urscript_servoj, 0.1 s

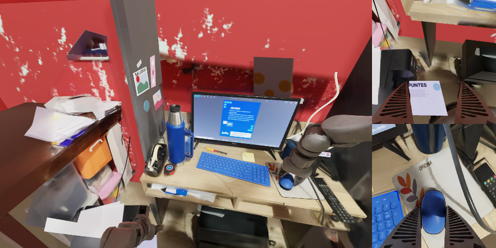R joints 58 -62 -147 -88 156 -16 -40, 535 -465 24, 22 -16 -96, -59 -81 0, 58. L joints 68 0 1 -101 1 55 0, 421 219 -203, 47 -1 -88, -2 -100 0, 119. Base. Camera 48 25 657, 85 1 -53, 1 -100 -1
servoj([1.0196, -1.0852, -2.5651, -1.5274, 2.7226, -0.2828, -0.6910]) # right
rq_move(131) # right
servoj([1.1823, -0.0022, 0.0196, -1.7604, 0.0145, 0.9602, -0.0047]) # left
rq_move(2) # left
set_base([0.000, 0.000, 0.0000])

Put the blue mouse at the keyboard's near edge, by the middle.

servoj([1.0188, -1.0868, -2.5650, -1.5293, 2.7168, -0.2827, -0.6891]) # right
rq_move(218) # right
set_base([0.000, 0.000, -0.0003])
